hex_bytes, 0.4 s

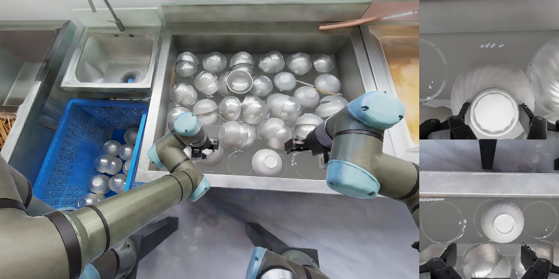R 296 599 147, 0 100 -1, -100 0 7, 84. L -55 768 207, 13 99 1, -99 12 7, 65. Camera 726, -5 95 31, 100 5 0

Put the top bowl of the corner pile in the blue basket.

8008008008008008000B78057FD7FE7FA8087FF657
